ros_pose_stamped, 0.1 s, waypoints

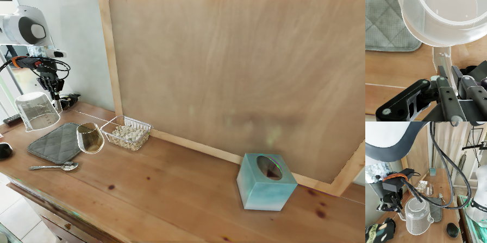R 488 265 125, -13 -8 -99, -14 99 -6, 14. Camera 75 -563 524, 75 33 -57, 44 -90 5
pose: {position: {x: 0.4876, y: 0.2648, z: 0.1249}, orientation: {x: 0.069, y: -0.995, z: 0.035, w: 0.068}}
gripper: {position: 0.0136}

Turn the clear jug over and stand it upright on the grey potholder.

pose: {position: {x: 0.4804, y: 0.2461, z: 0.1480}, orientation: {x: -0.026, y: -0.997, z: 0.016, w: 0.069}}
gripper: {position: 0.0003}
